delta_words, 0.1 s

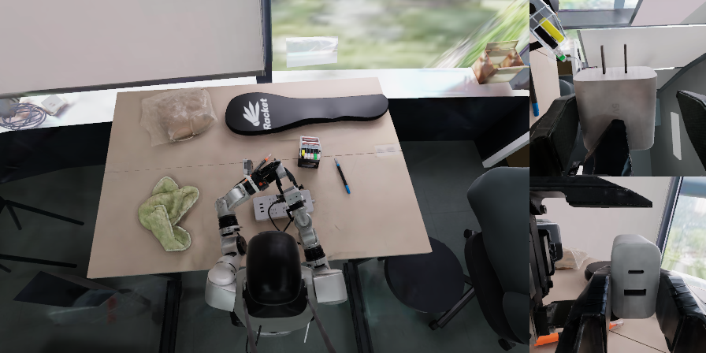R 38 903 397, -40 -23 89, 91 -18 37, 29. L 30 891 411, 83 -17 53, -14 -99 -9, 68. Camera 1066, -2 92 39, 100 2 0

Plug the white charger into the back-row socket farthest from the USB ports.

R up 6 near 1 tipaway 2 ccw 1 tipleft 1 close 29 L left 3 away 4 tipnear 1 ccw 1 tipright 1 open 1
